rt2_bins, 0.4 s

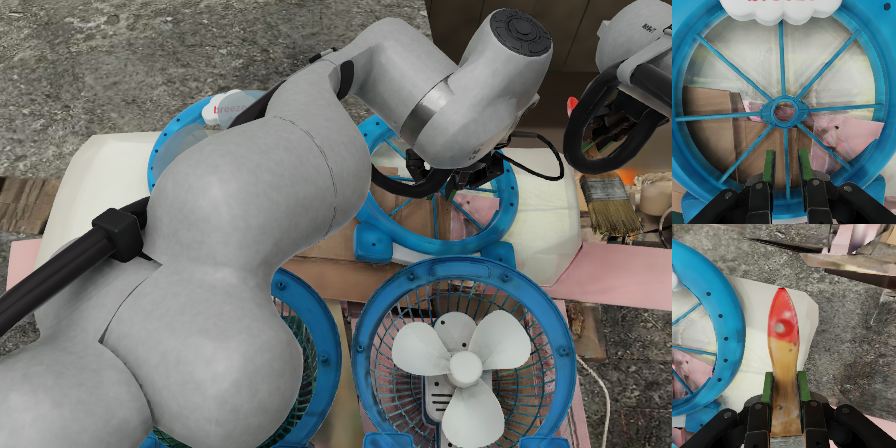R 705 -361 128, 14 25 -96, 21 -95 -22, 24. L 641 -140 98, 8 12 -99, 0 -99 -12, 24. Camera 71 8 971, 51 0 -86, 0 -100 0

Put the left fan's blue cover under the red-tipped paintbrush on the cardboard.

0 136 199 138 127 126 123 255 111 199 156 122 131 116 188
